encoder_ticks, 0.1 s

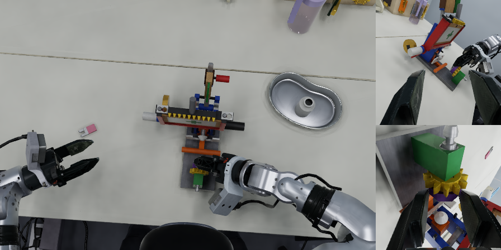R joints -54 -66 67 -24 -37 -11 26, 246 -23 53, 27 68 -68, 4 70 71, 33. L joints 5 64 13 4 -71 26 -71, 240 201 141, 47 -88 -3, -76 -42 50, 49. Camera 68 2 925, 29 1 -96, 5 -100 0
1429,1302,2806,1770,1625,1923,2338,33,2105,2776,2197,2097,1235,2341,1236,49

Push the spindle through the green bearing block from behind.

1429,1295,2802,1768,1630,1917,2338,43,2085,2830,2193,2106,1263,2349,1231,48
